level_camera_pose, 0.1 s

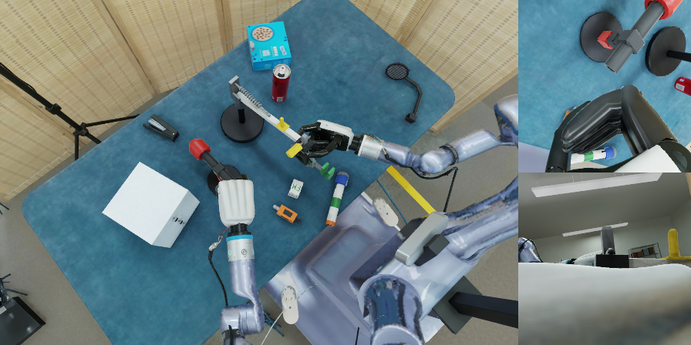R 120 702 283, -76 -47 -45, -59 21 78, 43, tips -25 91 118, -43 123 140, -31 76 72, -48 78 65, -63 79 55. L -52 742 178, 11 90 41, 4 -42 91, 29, tips 10 94 114, 31 117 139, 29 79 84, 44 75 72, 59 76 62. Camera 920, 0 96 30, 100 0 0
R530676321424453455441521578043t500500500i500500500m500500500r500500500l500500500 L487686294511590541504458591029t500500500i500500500m500500500r500500500l500500500

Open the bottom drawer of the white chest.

R530676322423453456443521579050t500501499i500499500 L480693290492595531520472594029t500500499
